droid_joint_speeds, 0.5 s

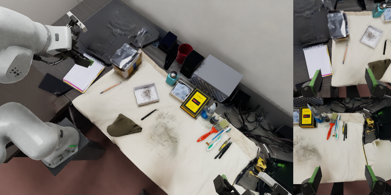R joints -3 -63 -7 -161 -4 125 -7, 345 -352 389, 46 0 -89, 3 -100 2, 87. L joints 4 -62 6 -161 2 124 11, 344 353 384, 44 -1 -90, -3 -100 -1, 87. Camera 224 -91 987, 24 22 -94, 67 -74 0

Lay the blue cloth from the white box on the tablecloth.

[0.10, 0.28, 0.15, 0.01, 0.05, 0.17, 0.16, 0.48, 0.00, 0.00, 0.00, 0.00, 0.00, 0.00, 0.00, 0.00]
